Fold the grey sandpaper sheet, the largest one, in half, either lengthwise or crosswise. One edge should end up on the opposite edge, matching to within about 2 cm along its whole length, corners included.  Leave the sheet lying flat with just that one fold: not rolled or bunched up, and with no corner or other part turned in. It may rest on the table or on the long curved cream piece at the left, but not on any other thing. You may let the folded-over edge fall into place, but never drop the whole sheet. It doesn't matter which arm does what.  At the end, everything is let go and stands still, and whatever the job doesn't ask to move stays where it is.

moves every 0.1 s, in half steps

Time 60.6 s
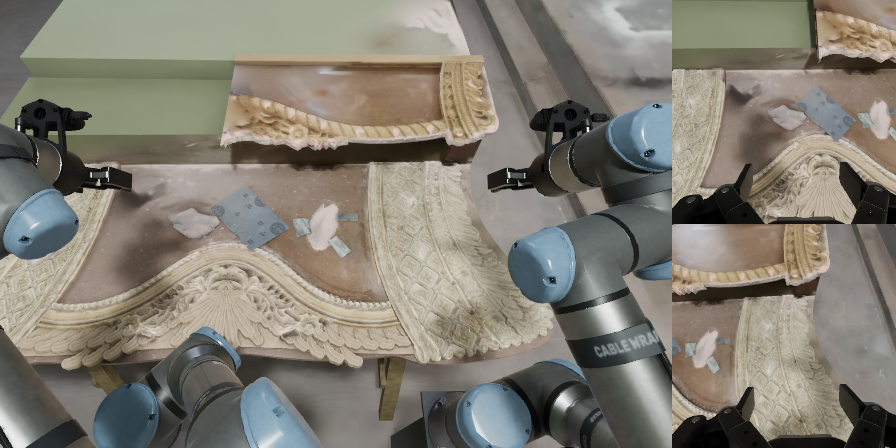C557 R589644366498588547600501501087 L395646365501588547600498502088

L523520512496506502500
L544540525492514505500
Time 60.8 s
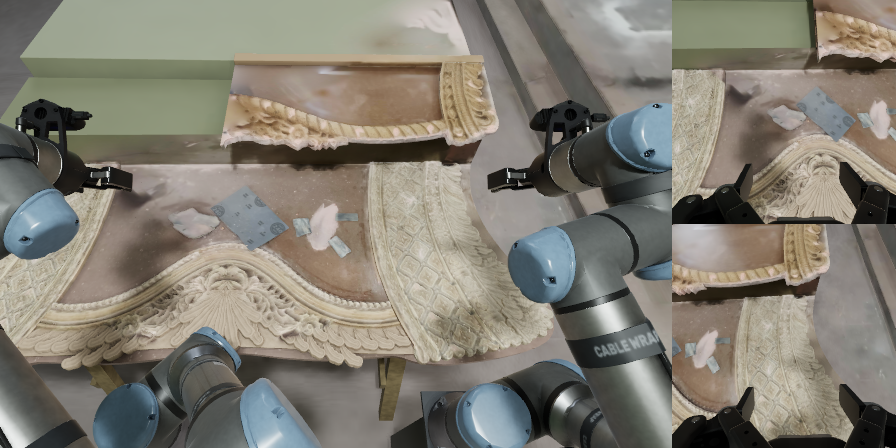C557 R589644366498588547600501501087 L396647365501588547600498501088

L582576546487526507490
L613606563481536510490
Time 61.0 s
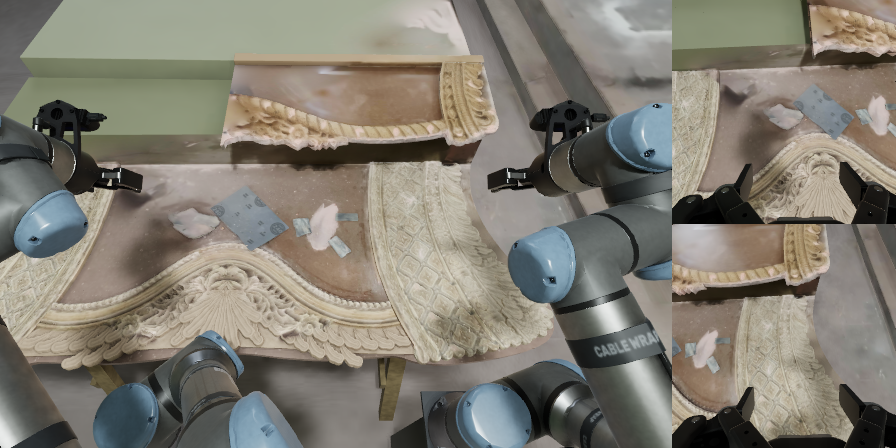C557 R589644366498588547600501501087 L400650368502589545600499497088

L638628575477544510484
L653642584473548512484
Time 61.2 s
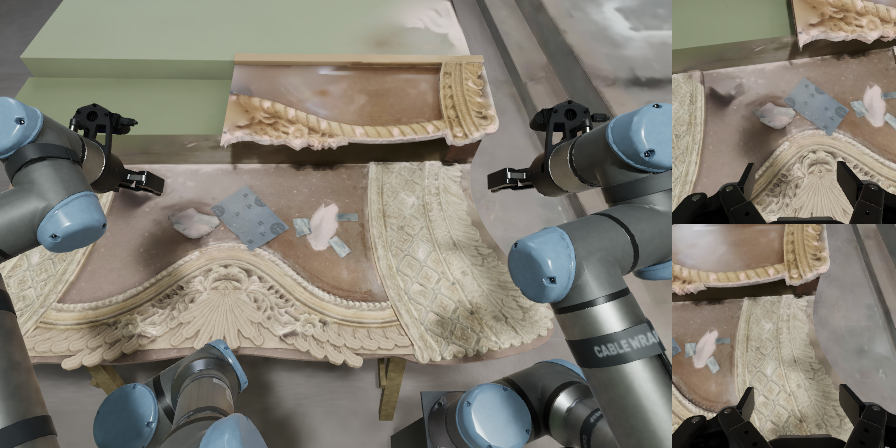C557 R589644366498588547600501501087 L408657372504591540599501488081

L659652585471550512482
L661658585471550514488
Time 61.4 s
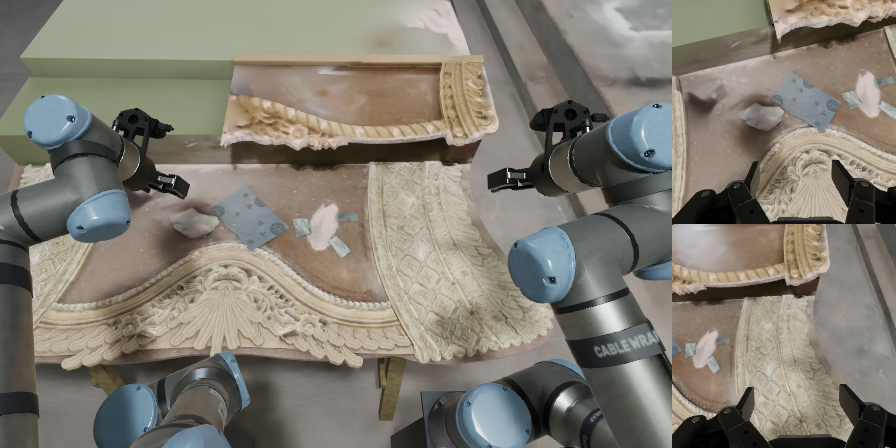C557 R589644366498588547600501501087 L417666378506594534597502477074

L659664583471552514484
L657668582471552514488
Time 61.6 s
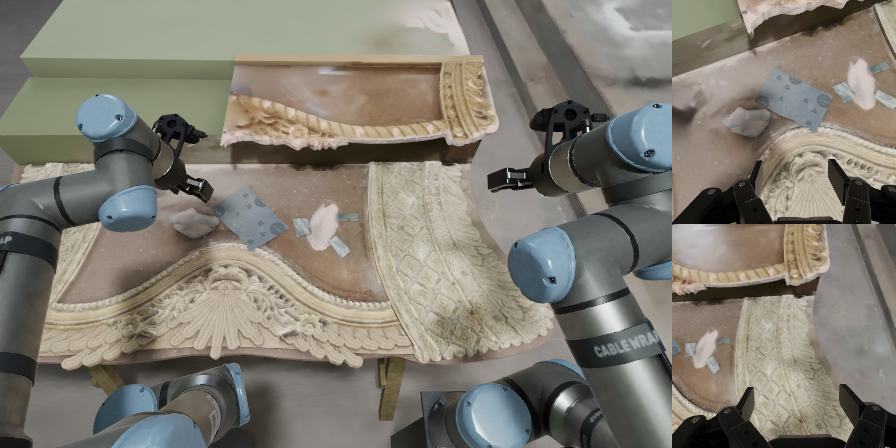C557 R589644366498588547600501501087 L426676383506596528594503467068

L653674580471552514484
L651674578473552514488
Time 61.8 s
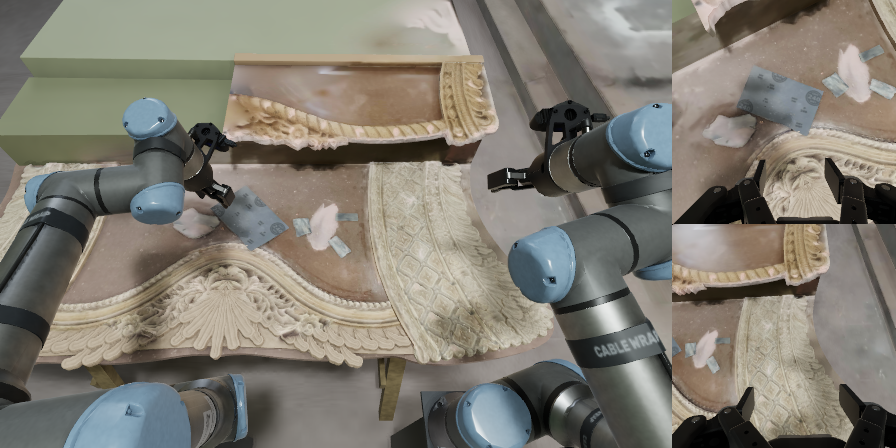C557 R589644366498588547600501501087 L436687387506598521590503457061

L643678577473552514484
L636684573473552514487
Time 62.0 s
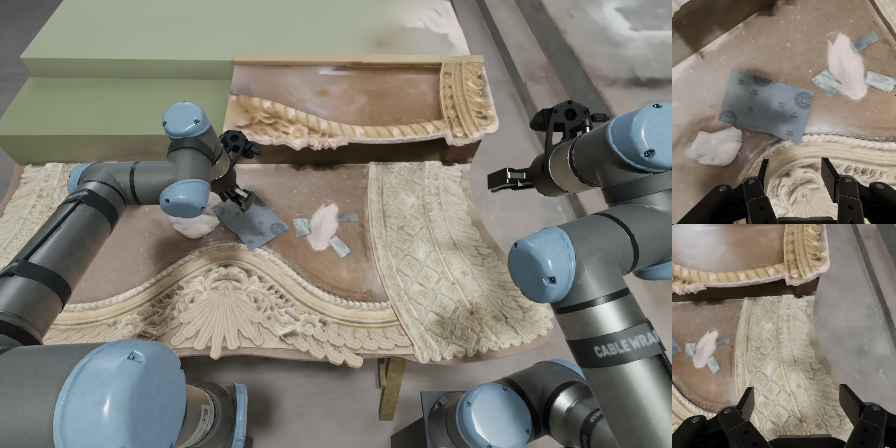C557 R589644366498588547600501501087 L444697392505599514585503447055

L617678563475548514485
L599670554477544512489
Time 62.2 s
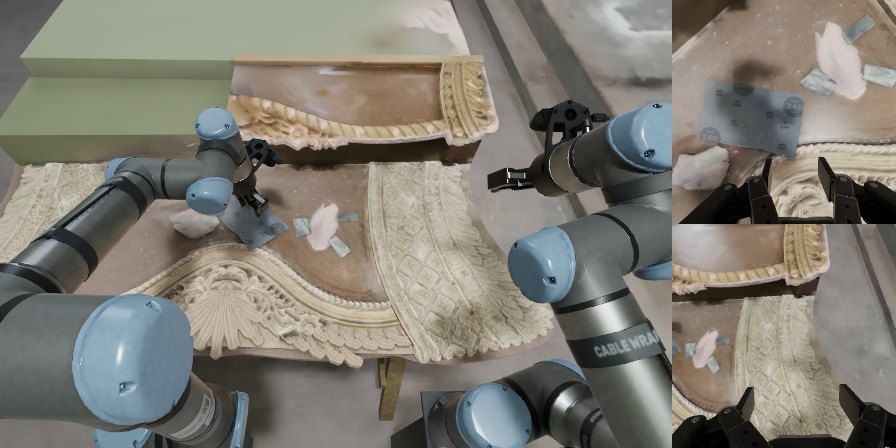C557 R589644366498588547600501501087 L452708396504600508579502438049

L573644540481538510489
L553622530485530507493
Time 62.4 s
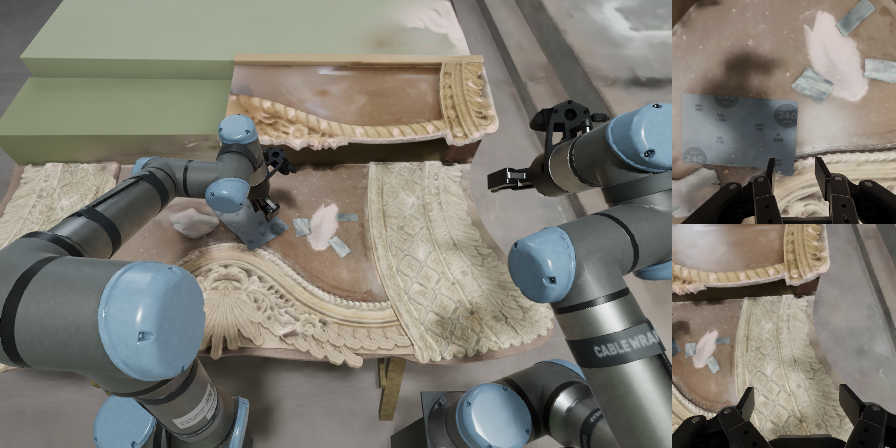C557 R589644366498588547600501501087 L457718399502600503573501432043

L534584519490520505500
L519552513494512504500
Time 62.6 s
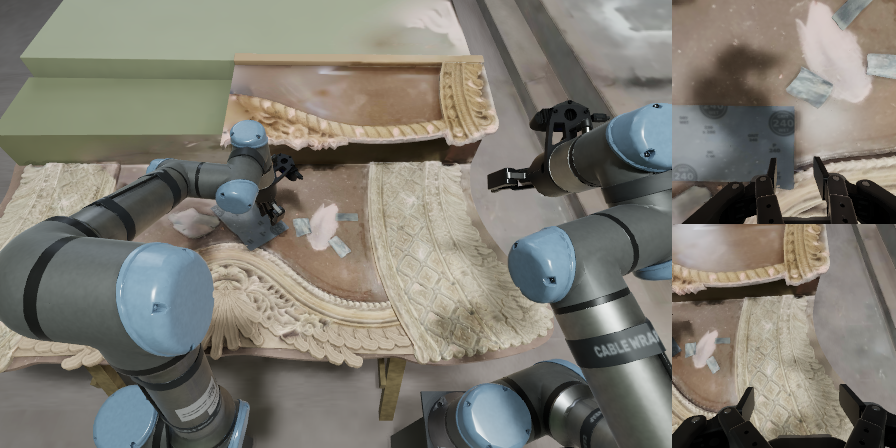C557 R589644366498588547600501501087 L459724400501600501570500428041

L511528507498508502500
L506512505
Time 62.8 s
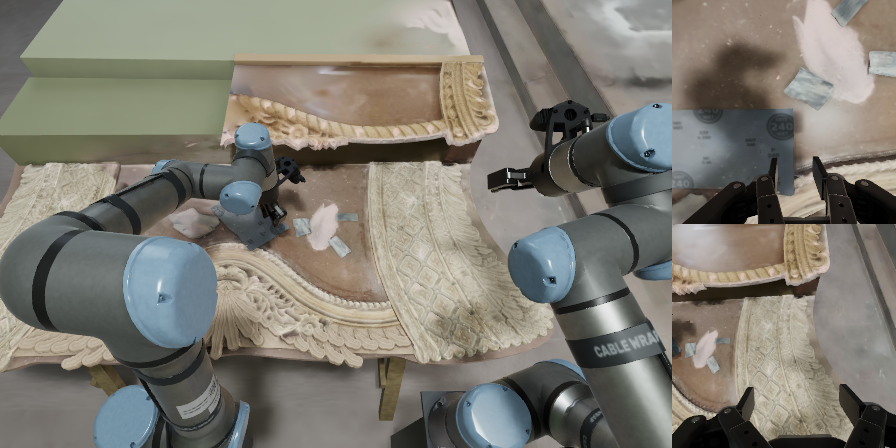C557 R589644366498588547600501501087 L460726400500600500568500427040

L502504504
L502500504
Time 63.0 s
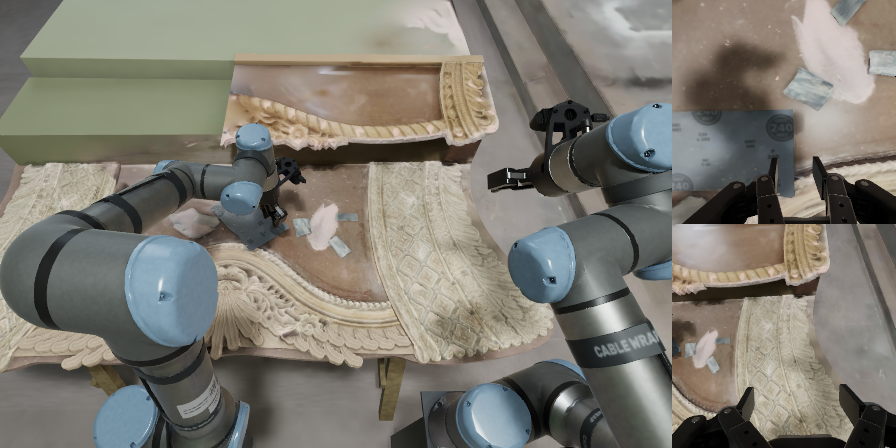C557 R589644366498588547600501501087 L460726400500600500568500427040

hold
hold
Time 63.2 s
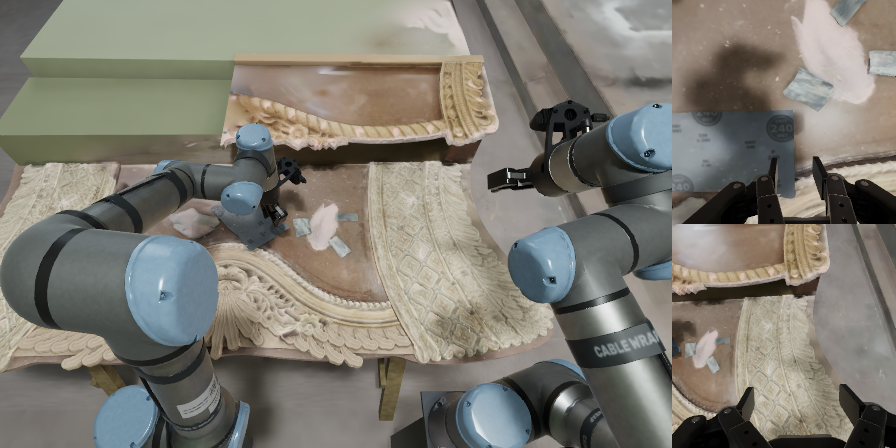C557 R589644366498588547600501501087 L460726401500600500568500426040

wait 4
L498516498
L498532496
L498562494500498500500
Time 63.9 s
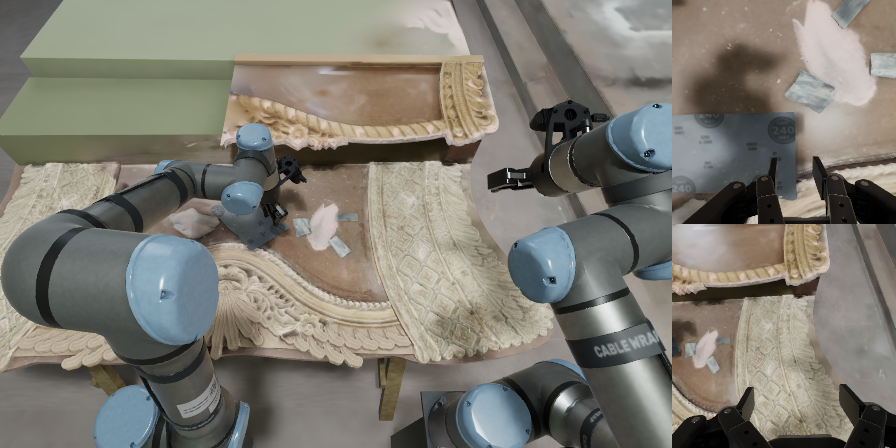C557 R589644366498588547600501501087 L460727401500600501567501426040

L497588490
L497598490
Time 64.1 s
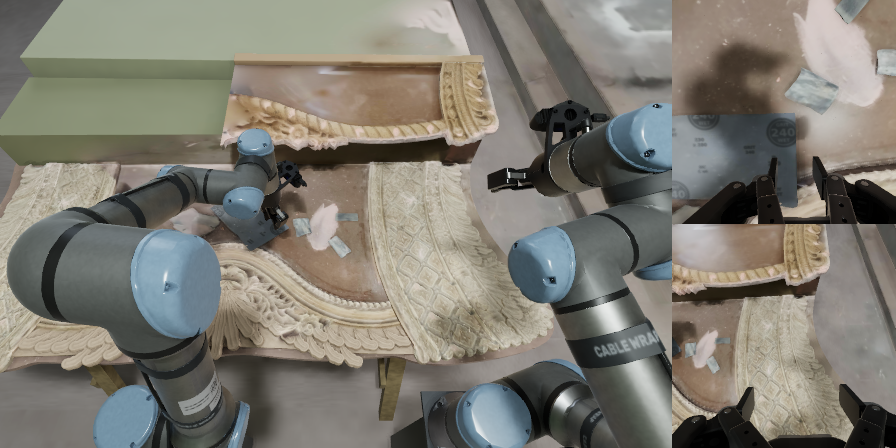C557 R589644366498588547600501501087 L460732401500600501568501426040

L497600492498496500500
L497590492
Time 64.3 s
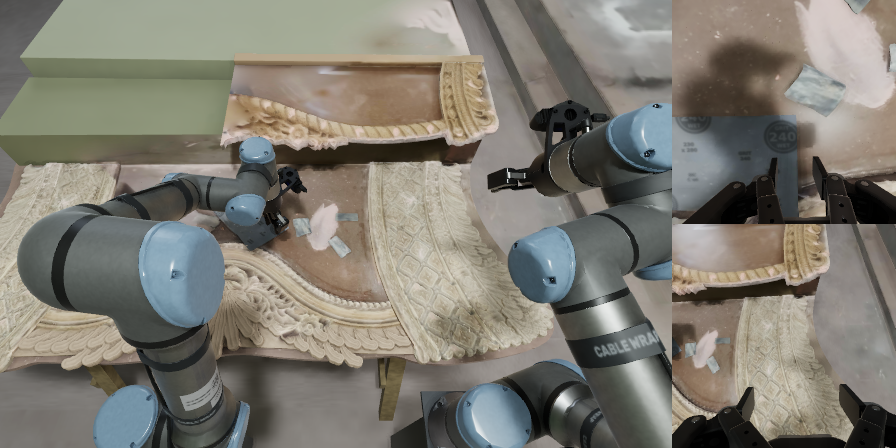C557 R589644366498588547600501501087 L460737401500600501568501427040

L497578492
L497556492498498500460
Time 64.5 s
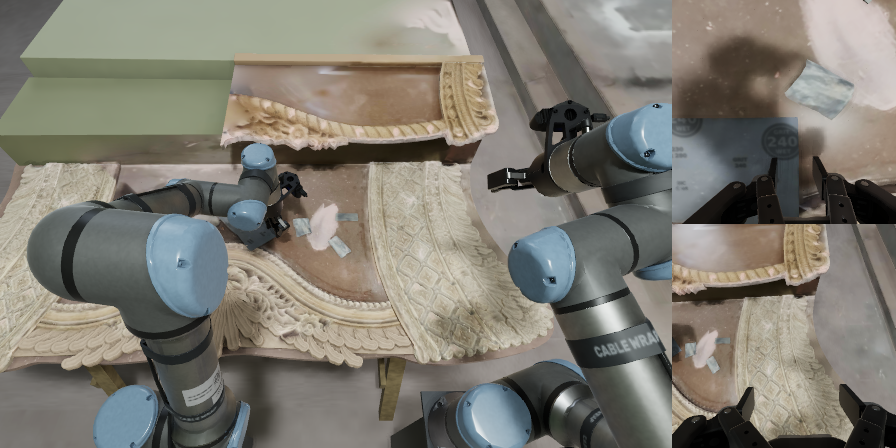C557 R589644366498588547600501501087 L460742401500600501569500427040

L497538492498500500460
L497524492498500500460
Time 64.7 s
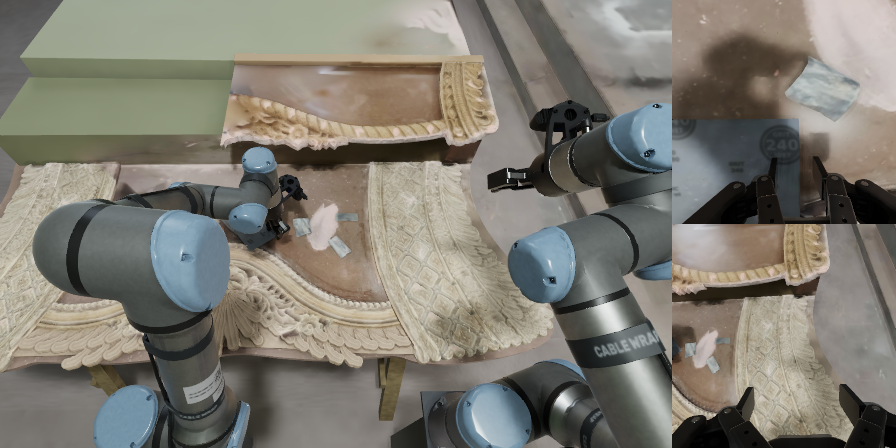C557 R589644366498588547600501501087 L460744401500600501569500427036

L500514494
L500510494498500500468
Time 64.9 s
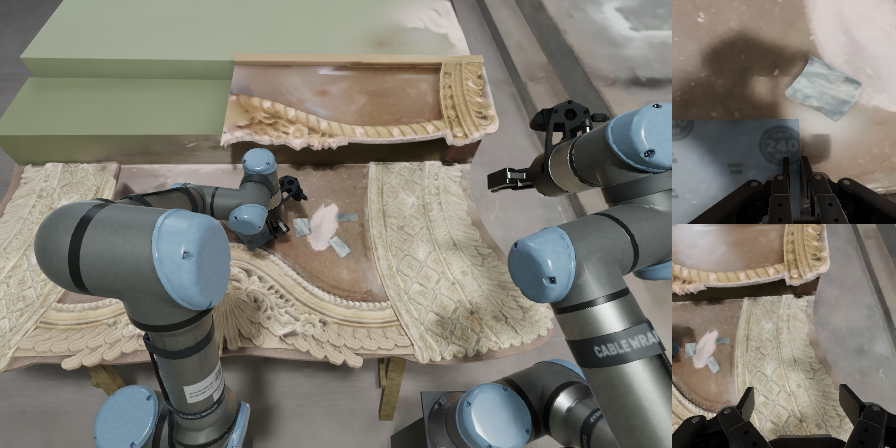C557 R589644366498588547600501501087 L460745401500600501569500427012

L500508494498500500484
L500506494498500500492
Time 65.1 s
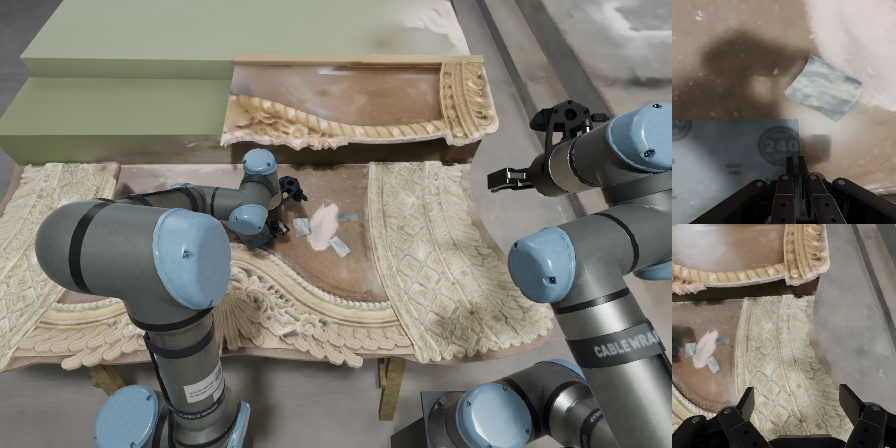C557 R589644366498588547600501501087 L460745401500600500569500427009

L500504494500500500492
L500502496500500500492
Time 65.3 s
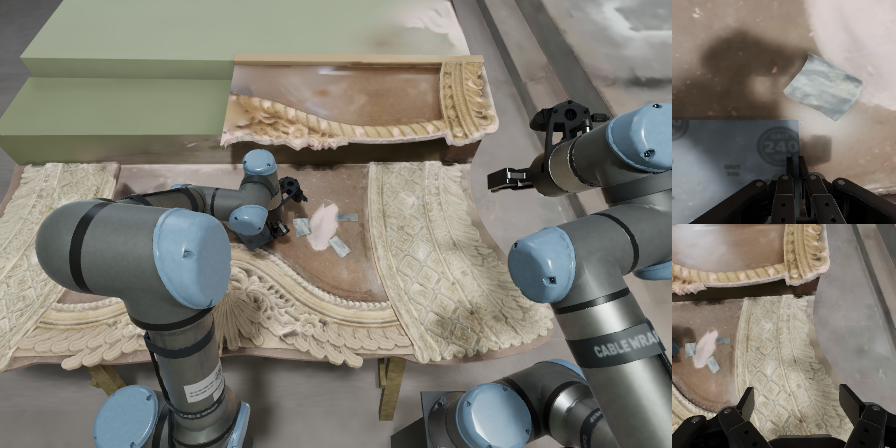C557 R589644366498588547600501501087 L460746400500600500569500427009

hold
hold
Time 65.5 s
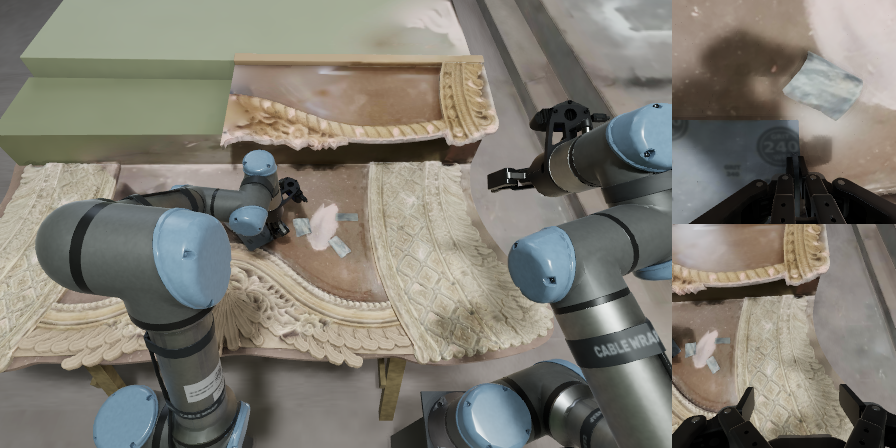C557 R589644366498588547600501501087 L460746400500600500569500427009

hold
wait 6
L500476502
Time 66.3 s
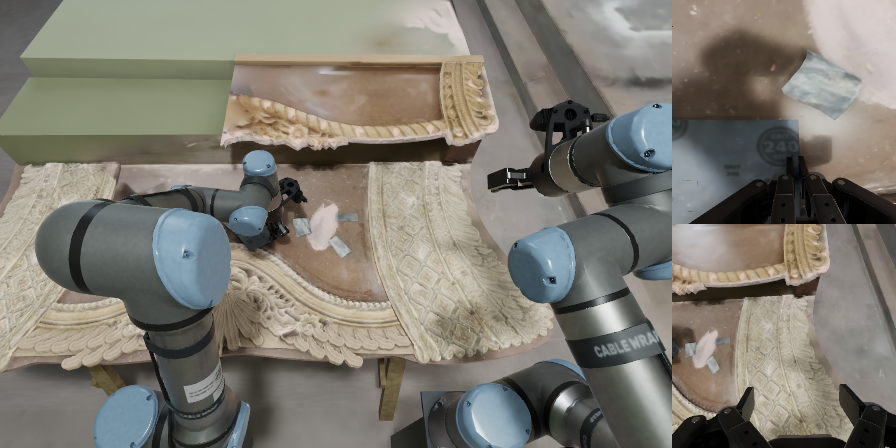C557 R589644366498588547600501501087 L460746400500600500569500427009

L500456502
L498418506
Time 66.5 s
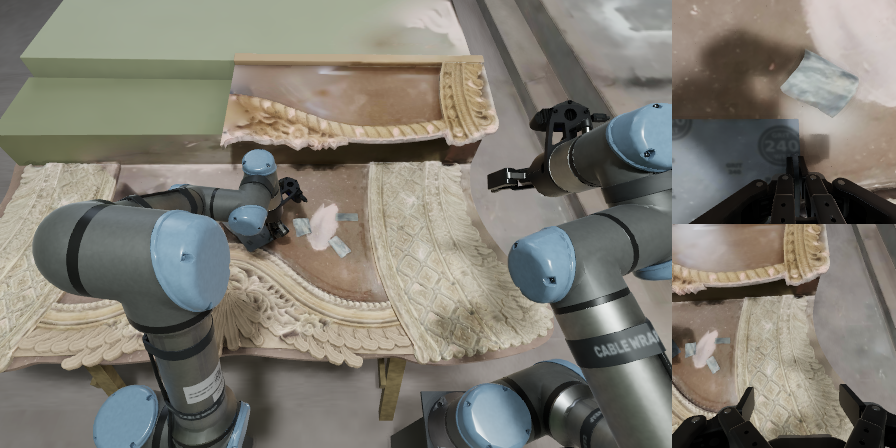C557 R589644366498588547600501501087 L460744399500600499569500427009

L499386514
L498364524
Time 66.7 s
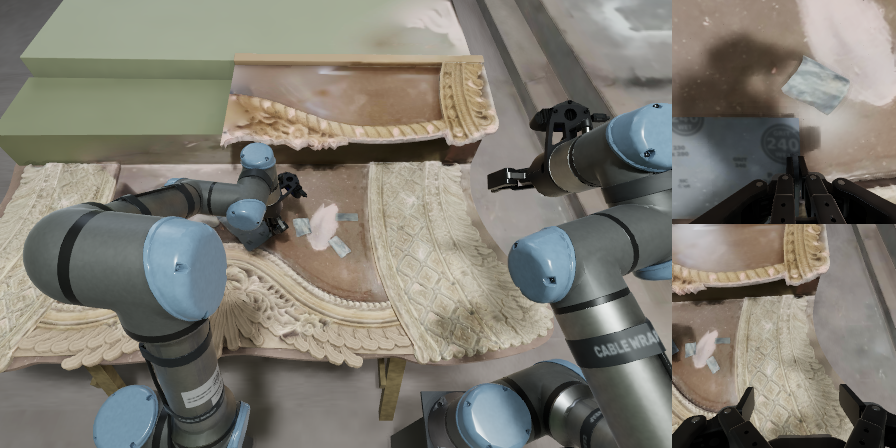C557 R589644366498588547600501501087 L460738400500600499569500427009

L497354532
L488358549
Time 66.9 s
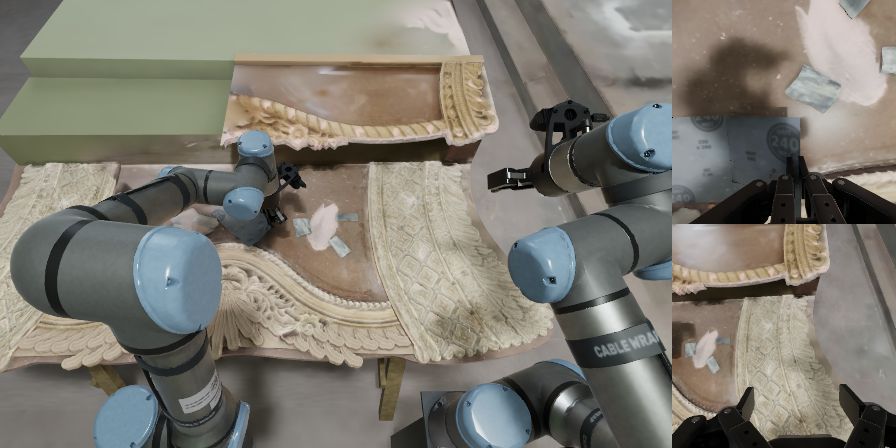C557 R589644366498588547600501501087 L460730401500600499569500427009

L479368562
L466392575
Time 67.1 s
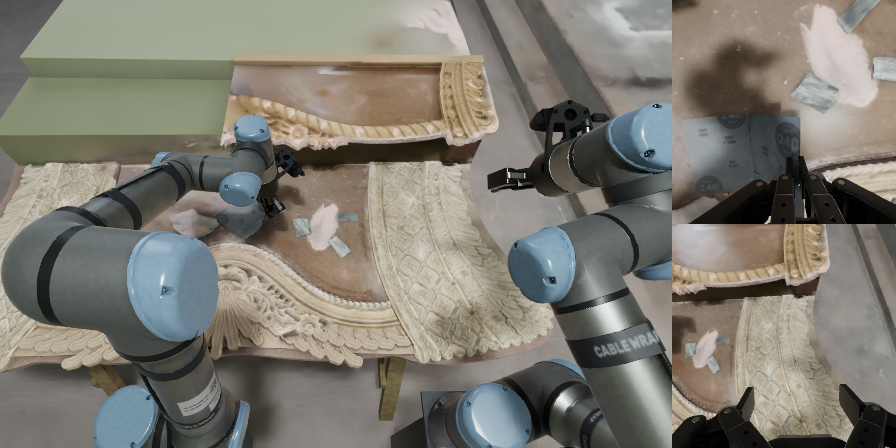C557 R589644366498588547600501501087 L459722405500600499569500427009

L454416582
L449446584
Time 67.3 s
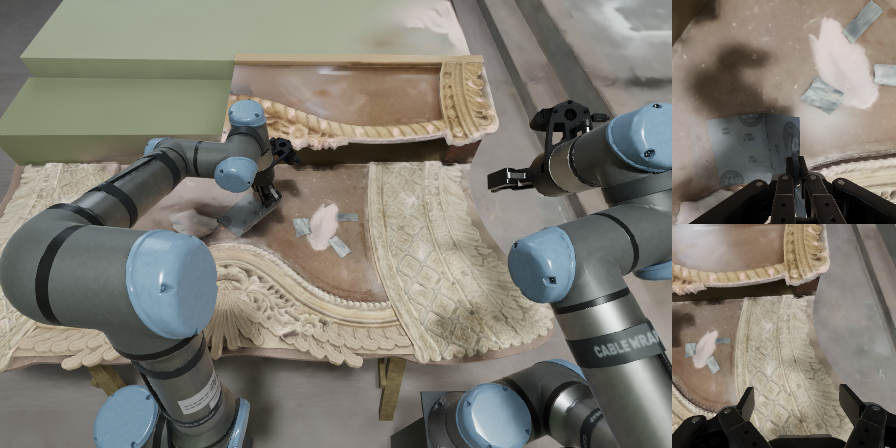C557 R589644366498588547600501501087 L456716409500600500569500427009

L444470583
L444494577
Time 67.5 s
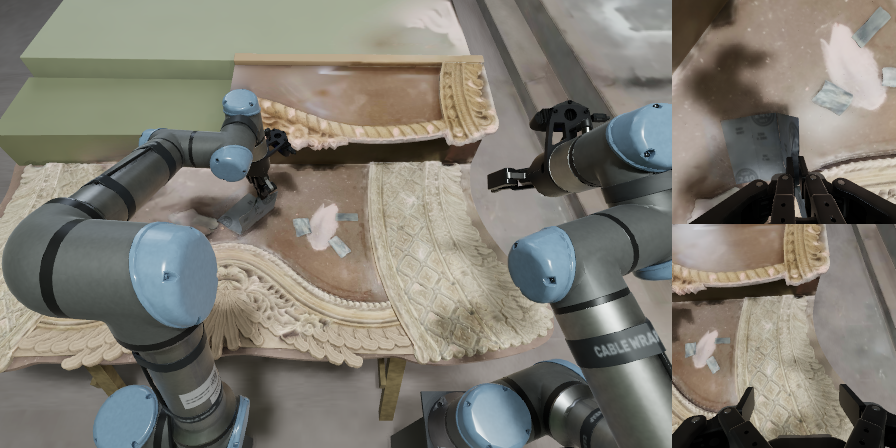C557 R589644366498588547600501501087 L453714414500600500569500427009

L446510573
L447524566504500504492
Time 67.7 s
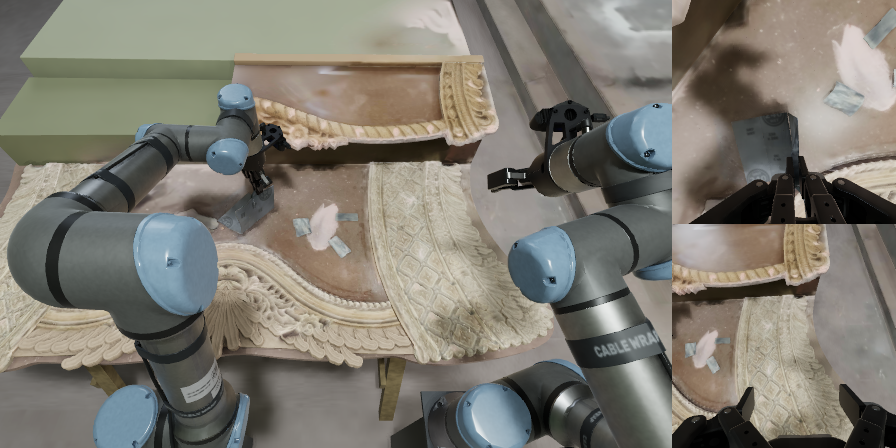C557 R589644366498588547600501501087 L450714418500600500569500427009

L449532562506500505492
L452540556513500511492
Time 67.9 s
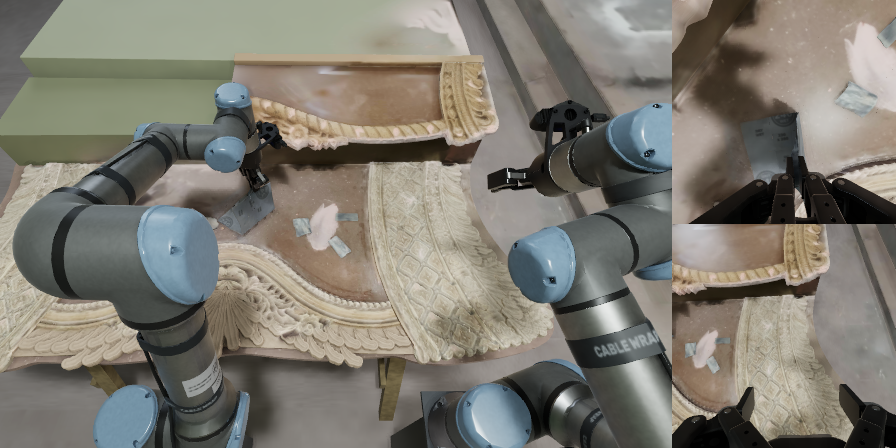C557 R589644366498588547600501501087 L447716421499600501569501427009

L456548552517500515492
L461550543517500517492
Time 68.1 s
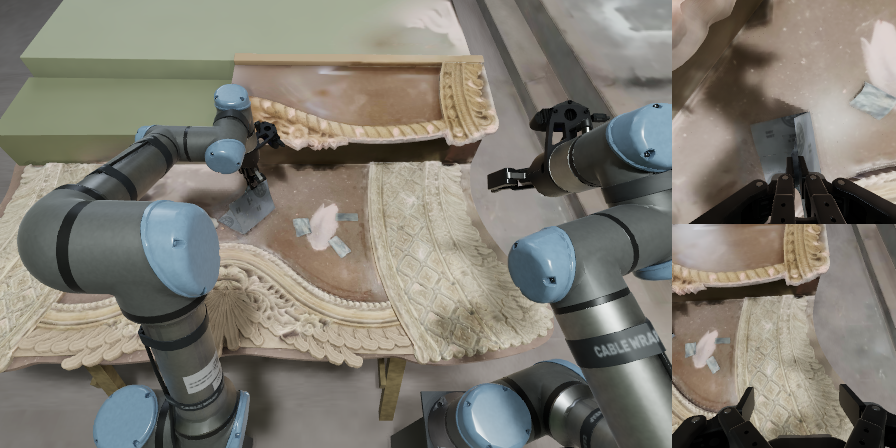C557 R589644366498588547600501501087 L444718425496600504569506427009

L469556533517500517492
L476550524515500515492
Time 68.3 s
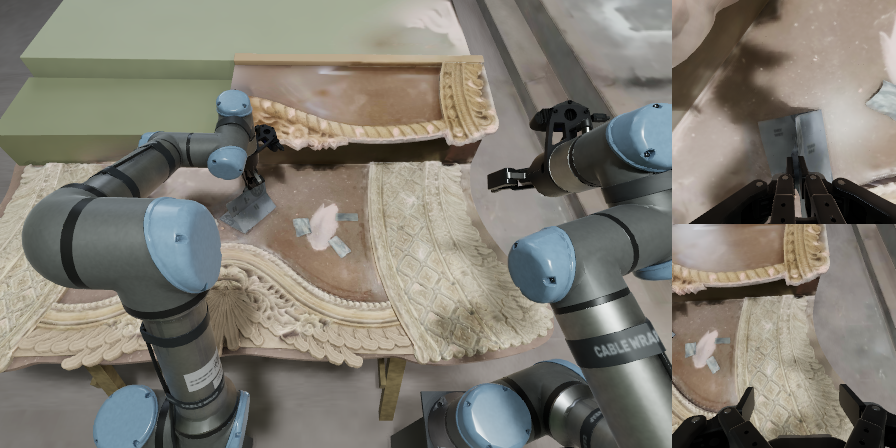C557 R589644366498588547600501501087 L442722427493599508568511428009

L483544517513500513492
L489532511509500509492
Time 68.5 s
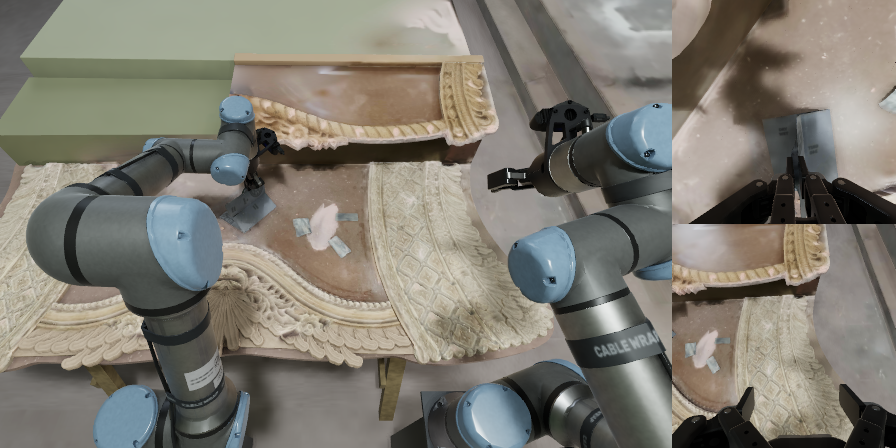C557 R589644366498588547600501501087 L440724428490599511568515428009

L495522506504500506492
L498514504
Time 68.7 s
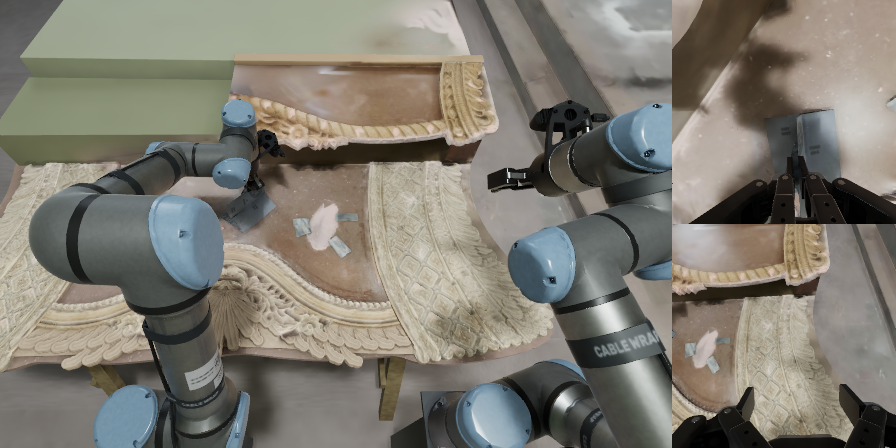C557 R589644366498588547600501501087 L440725429488599512568517428009

L500508502
L500506502
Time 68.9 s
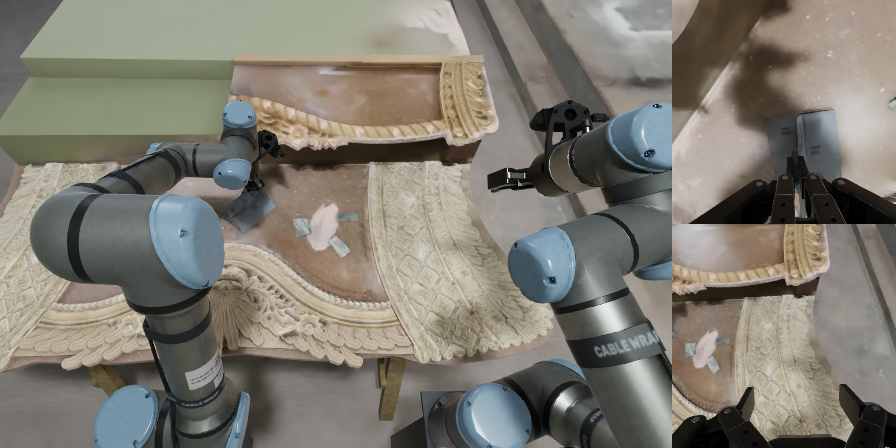C557 R589644366498588547600501501087 L440726429488598513568517428009

L500504500
L500504500
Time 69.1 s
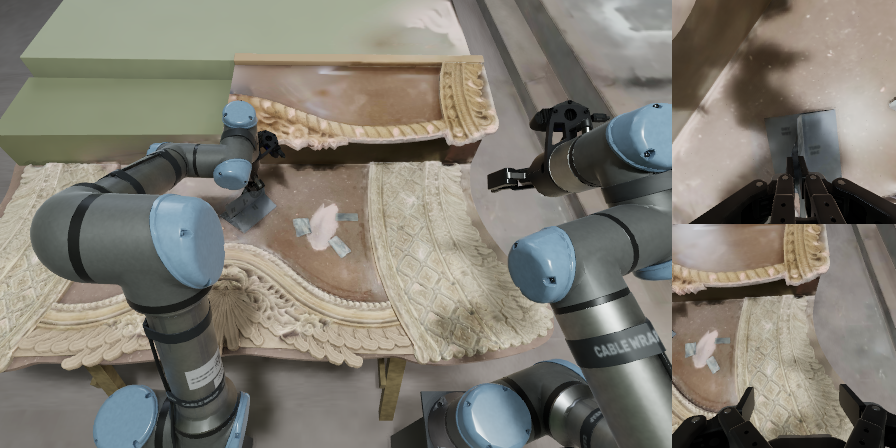C557 R589644366498588547600501501087 L440726429488598512568517428009

hold
hold
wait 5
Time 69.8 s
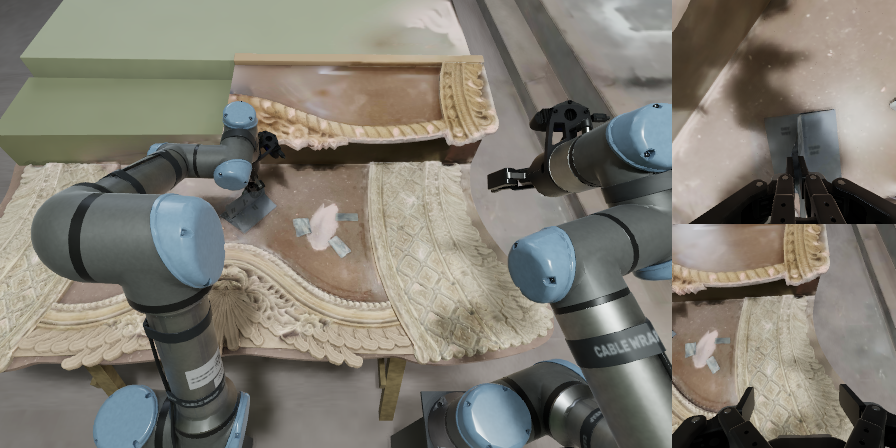C557 R589644366498588547600501501087 L440726429488598512568517428009

L500500500500500500521
L500498500500500500522
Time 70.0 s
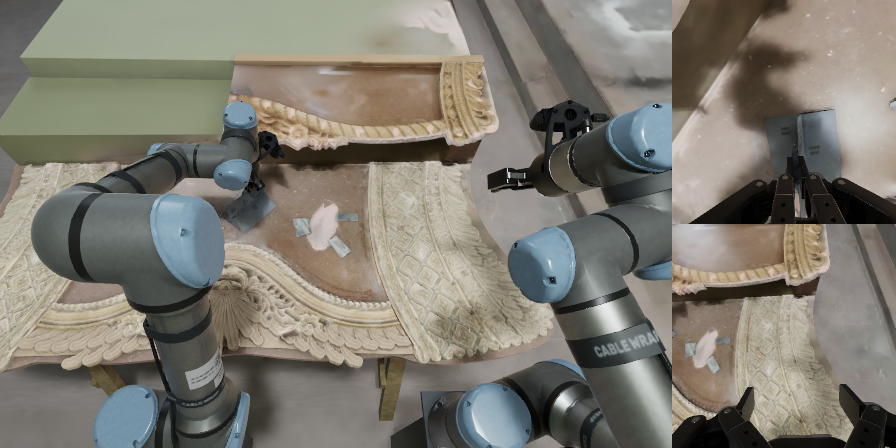C557 R589644366498588547600501501087 L440726429488598512568517428009

L500498500500500500521
L500498500500500500522
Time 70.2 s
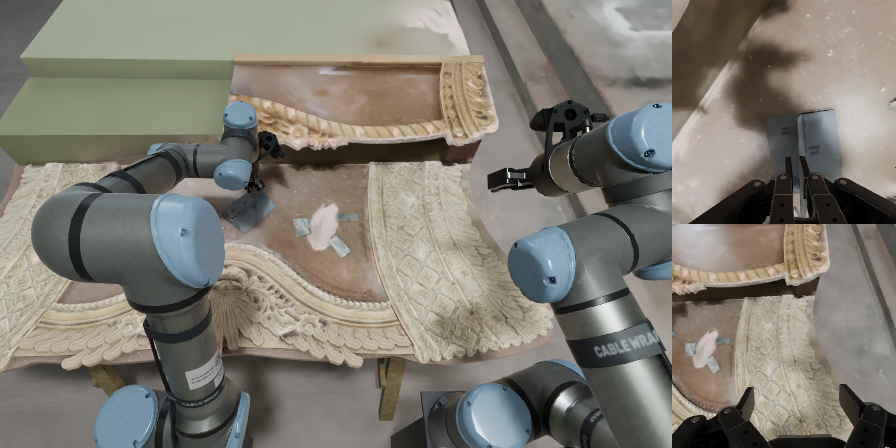C557 R589644366498588547600501501087 L440726429488598512568517428020

L500500500500500500519
hold
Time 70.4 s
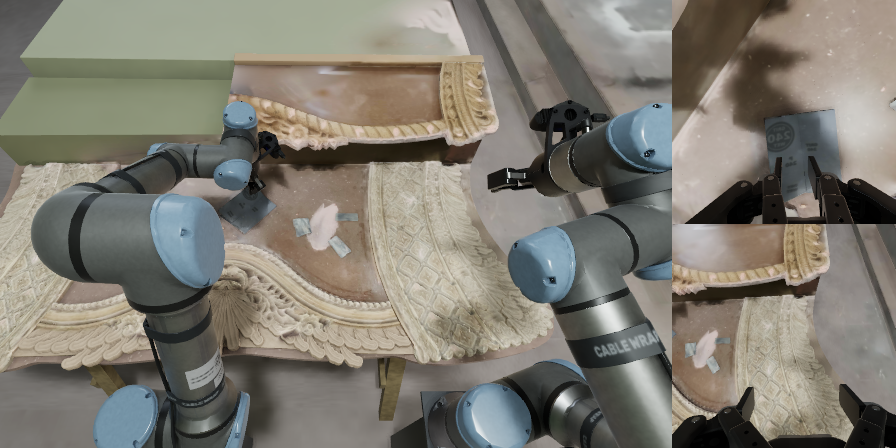C557 R589644366498588547600501501087 L440726429488599512568517428030

hold
hold
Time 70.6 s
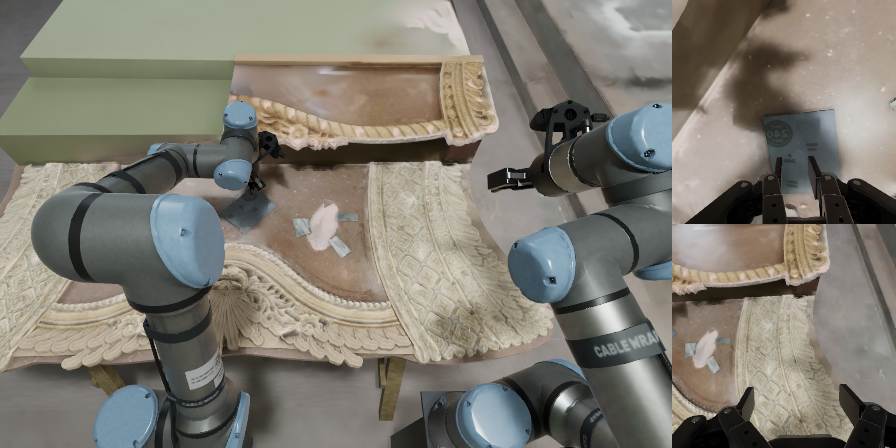C557 R589644366498588547600501501087 L440726429488599512568517428030

hold
hold
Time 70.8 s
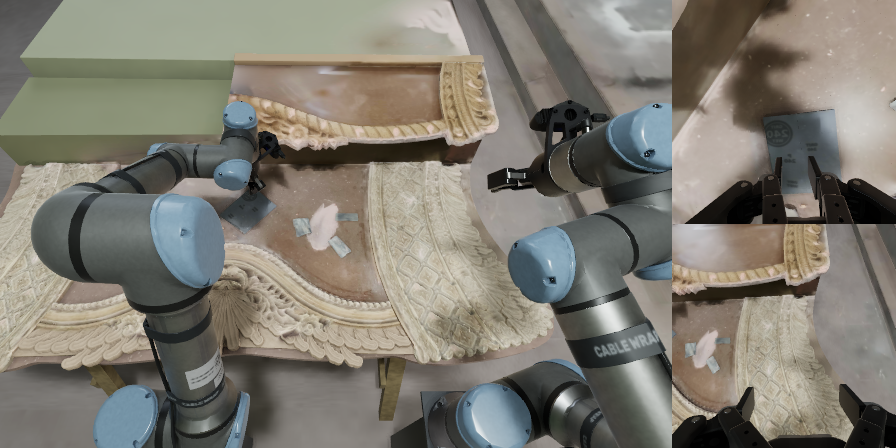C557 R589644366498588547600501501087 L440726429488599512568517428030

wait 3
L503486490
L508472477
L510448453500500500506
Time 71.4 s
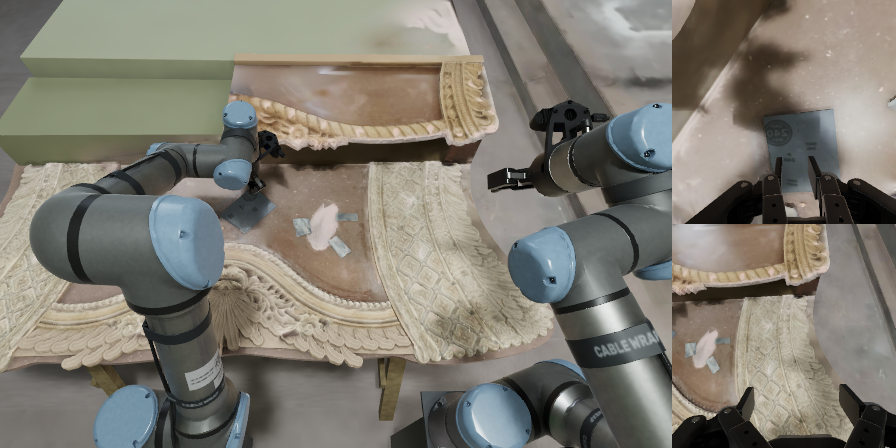C557 R589644366498588547600501501087 L440725428488598513568517428030

L512432431500500500506
L508426421500500500509
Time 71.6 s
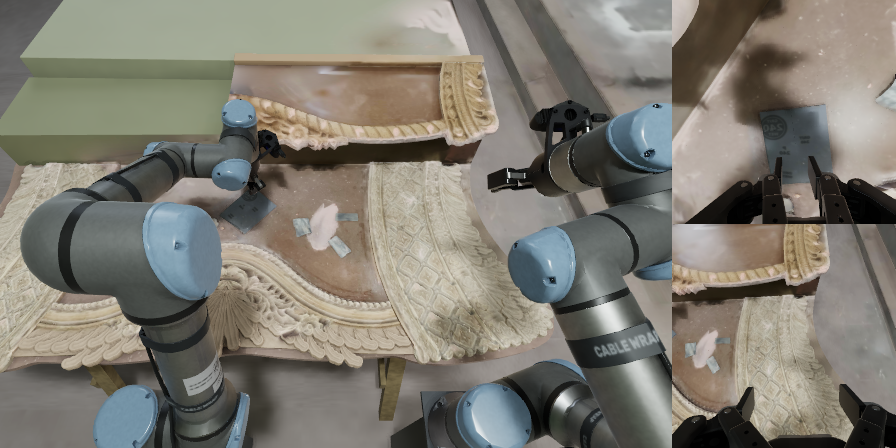C557 R589644366498588547600501501087 L441721425488598513568517428032

L505426417500500500509
L500438428500500500507
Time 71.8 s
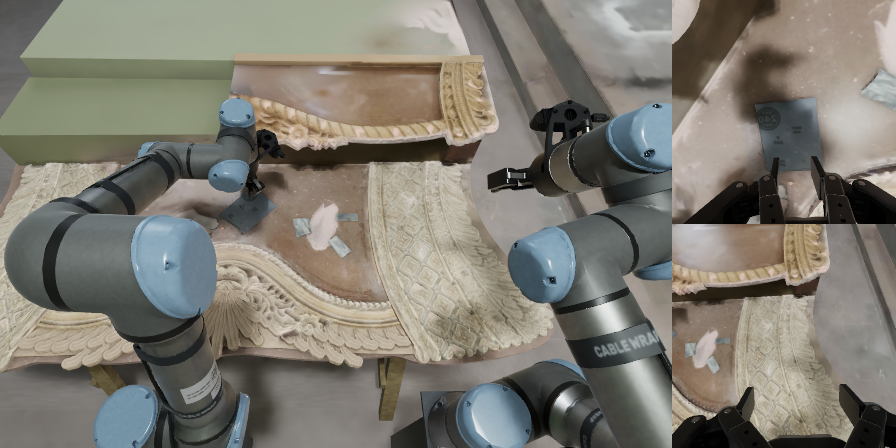C557 R589644366498588547600501501087 L441716420488598513568518428037

L499450438
L498468456
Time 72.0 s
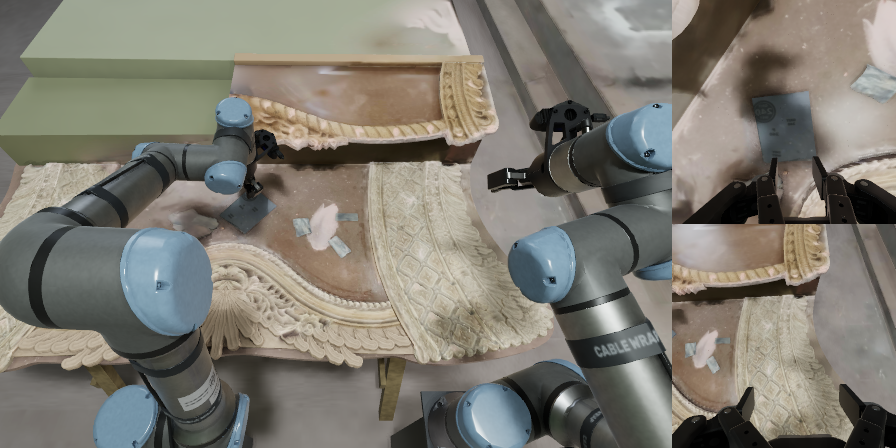C557 R589644366498588547600501501087 L441713416488598513568518428039

L500480472
L499490484
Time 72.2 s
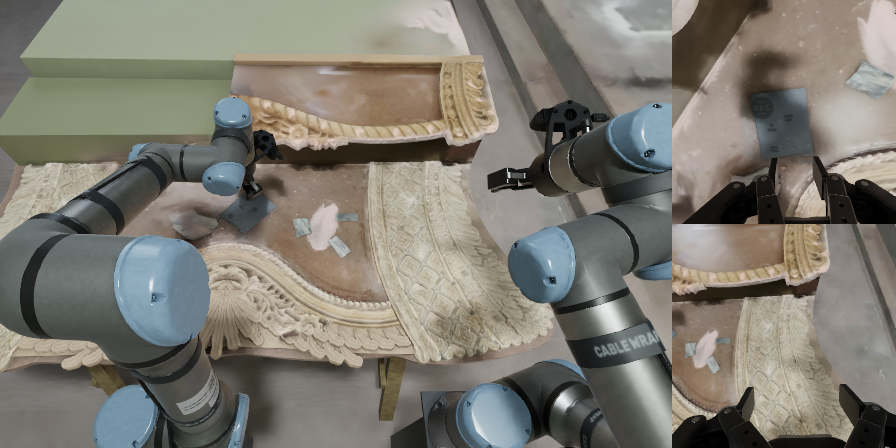C557 R589644366498588547600501501087 L441712414488598513568518428040

L499496490
L500498494
